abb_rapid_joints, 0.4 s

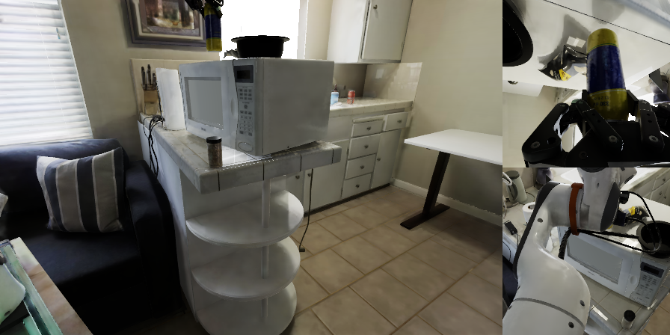R joints 9 7 -2 -79 -1 132 0, 749 89 456, 70 8 -71, -12 99 0, 58. Camera 59 -628 271, 73 58 -36, 62 -78 -1
MoveAbsJ [9.4,7.3,-2.5,-79.2,-1.2,131.9,0.4], vmax, fine, tool0;
g_MoveTo 57.7;

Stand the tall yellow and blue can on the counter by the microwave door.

MoveAbsJ [9.9,2.5,-1.6,-85.1,-1.4,133.3,0.2], vmax, fine, tool0;
g_MoveTo 17.0;
